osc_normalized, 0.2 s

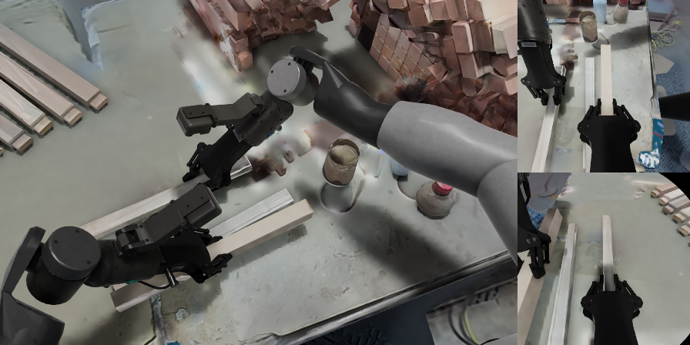R 526 -17 20, 1 77 -64, 100 0 1, 24. L 379 -6 58, 0 -72 -70, -100 0 1, 24. Camera 125 59 766, 43 -22 -87, -46 -89 0

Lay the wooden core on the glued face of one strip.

[0.000, 0.000, 0.000, 0.000, 0.000, 0.000, 1.00, 0.000, 0.000, 0.000, 0.000, 0.000, 0.000, 1.00]
